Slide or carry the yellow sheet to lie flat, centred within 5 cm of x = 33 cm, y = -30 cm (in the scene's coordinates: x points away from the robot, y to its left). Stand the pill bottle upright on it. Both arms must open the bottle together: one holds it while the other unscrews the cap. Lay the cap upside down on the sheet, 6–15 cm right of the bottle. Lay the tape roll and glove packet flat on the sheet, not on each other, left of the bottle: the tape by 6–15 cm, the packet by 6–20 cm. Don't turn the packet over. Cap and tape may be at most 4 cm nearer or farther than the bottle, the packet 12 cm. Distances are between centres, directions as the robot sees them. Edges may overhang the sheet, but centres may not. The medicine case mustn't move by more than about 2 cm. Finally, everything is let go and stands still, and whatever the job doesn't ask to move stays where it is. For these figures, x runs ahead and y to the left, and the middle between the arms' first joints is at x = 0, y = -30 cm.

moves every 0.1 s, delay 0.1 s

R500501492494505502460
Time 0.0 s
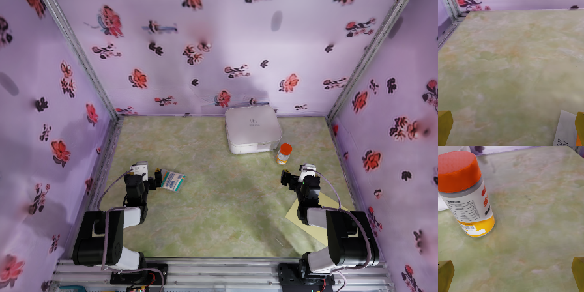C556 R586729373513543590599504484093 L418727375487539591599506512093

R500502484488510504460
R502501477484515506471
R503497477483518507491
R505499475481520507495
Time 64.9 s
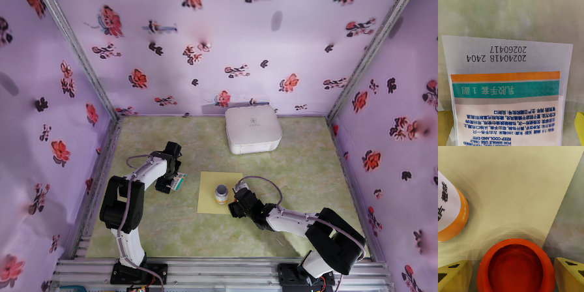C556 R521742344476580555591498542064 L443743371486597520528484595093

R506461486 L504505503
R505468476498495497529 L504505503
R507480464495491493529 L504505503
R508483460494489492515 L504505503
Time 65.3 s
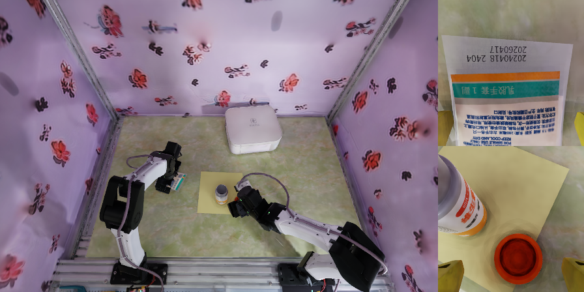C556 R520730339472579555589499546092 L443743371486597520528484595093

R505483457494484491500 L504505503
R502486454493481491500 L504505503
R502493460493483492500 L504505503
R501496457493482491500 L504505503
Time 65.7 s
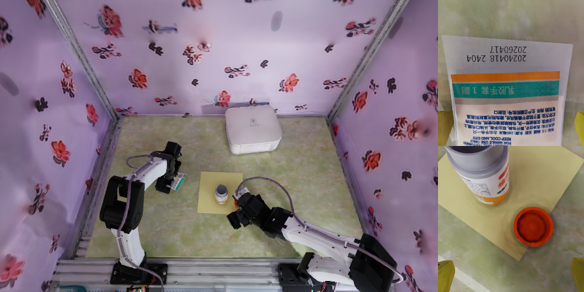C556 R520726327470583547580495560092 L443743371486597520528484595093

R500496454493481491500 L504505503
R499495457493482493500 L504505503
R498494456493483494500 L503508504
R498496454493483493500 L502510504501500500500
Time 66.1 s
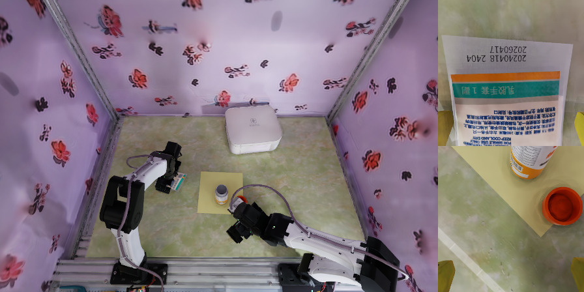C556 R518725317469587539569493572092 L443743371486597520528484595093

R496497454494483493500 L501512504
R496498453494483493500 L501512504498500500500
R496500453494484493500 L501513505497500501500
R495502451493484492500 L502513505495500501500
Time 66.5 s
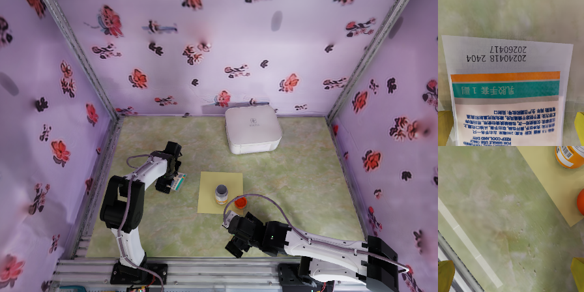C556 R513724303467589530553492584092 L443743371485597519528486595093

R499503465494489493500 L502513504497500500500
R500505465494491492500 L501512503497500500500
R499505462494490492500 L502512504496500500500
R495505453493487492500 L502512504495500500500
